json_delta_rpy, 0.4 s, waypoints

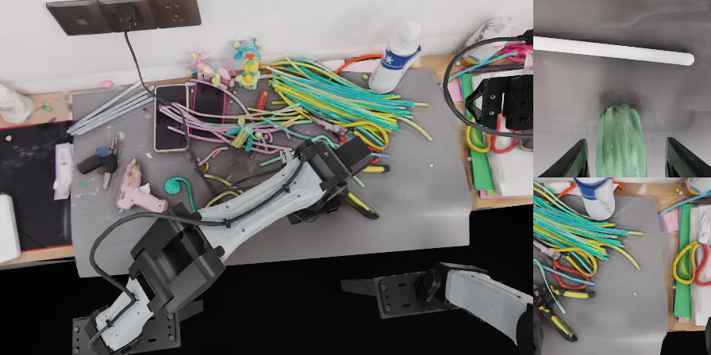R 273 -359 315, 49 -1 -87, -4 -100 -1, 98. L 194 -84 40, -9 -1 -100, 17 -99 0, 48. Camera 66 17 800, 26 -3 -96, -13 -99 0

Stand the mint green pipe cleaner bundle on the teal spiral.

{"left": {"position": {"x": -1.6, "y": 3.7, "z": -3.1}, "rotation": {"roll": 0.5, "pitch": 0.3, "yaw": 0.0}, "grip": 0.38}}
